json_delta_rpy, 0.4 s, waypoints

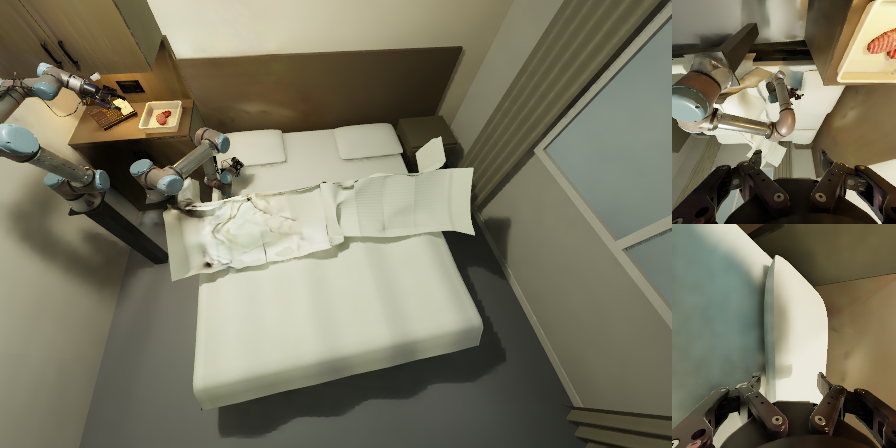R 445 -603 61, 86 -21 -47, 47 -4 88, 87. L 332 -159 732, -7 -78 -62, 100 -8 -1, 88. Camera -1200 -976 1695, 49 -15 -86, -22 -97 4

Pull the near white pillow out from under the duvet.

{"right": {"position": {"x": 53.1, "y": -3.5, "z": 1.3}, "rotation": {"roll": -0.1, "pitch": -0.2, "yaw": 0.0}, "grip": 1.00}, "left": {"position": {"x": 0.0, "y": 0.0, "z": 0.2}}}
